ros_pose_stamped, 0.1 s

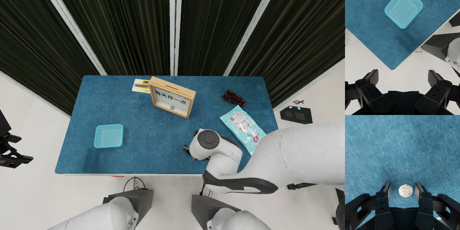R 297 -86 18, 0 1 -100, -31 -95 -1, 42. L 208 502 341, -1 -3 -100, -63 -78 3, 85. Camera 160 20 826, 40 3 -91, 9 -100 1
right_pose: {position: {x: 0.2972, y: -0.0864, z: 0.0178}, orientation: {x: -0.988, y: 0.156, z: 0.001, w: 0.003}}
right_gripper: {position: 0.0417}
left_pose: {position: {x: 0.2078, y: 0.5016, z: 0.3407}, orientation: {x: 0.942, y: -0.334, z: 0.002, w: 0.015}}
left_gripper: {position: 0.0850}

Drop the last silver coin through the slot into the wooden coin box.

right_pose: {position: {x: 0.2956, y: -0.0915, z: 0.0190}, orientation: {x: -0.988, y: 0.156, z: 0.001, w: 0.003}}
right_gripper: {position: 0.0329}
left_pose: {position: {x: 0.2077, y: 0.5018, z: 0.3406}, orientation: {x: 0.943, y: -0.334, z: 0.002, w: 0.015}}
